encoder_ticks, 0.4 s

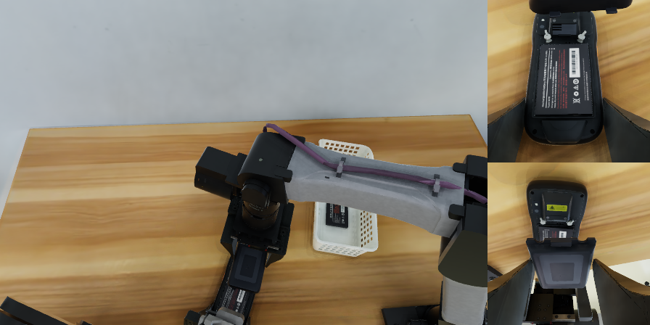R joints 64 117 102 -76 -2 82, 134 30 106, -3 -1 -100, -32 -95 2, 60. L joints -115 100 33 -26 -73 -94, 47 74 18, 87 -39 -30, -41 -91 1, 72. Camera -52 85 725, 52 -8 -85, -8 -100 4
2772,3381,3209,1182,2029,2983,60,741,3185,2426,1752,1223,982,72

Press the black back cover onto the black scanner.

2830,3394,3150,1258,2021,3087,19,746,3186,2420,1746,1233,975,30
